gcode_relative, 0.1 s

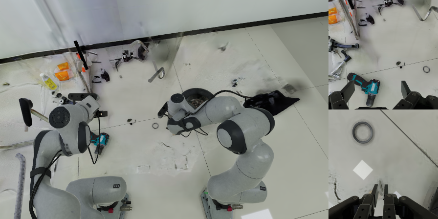R 431 -54 49, -1 1 -100, 84 -54 -2, 15. L 353 356 392, 50 -1 -87, 0 -100 1, 87. Camera -99 34 1256, 48 -3 -88, -1 -100 2

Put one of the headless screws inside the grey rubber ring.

T1 G91 G1 X-0.4 Y0.8 Z-2.5 A0.0 B-0.2 C2.5 S14.6
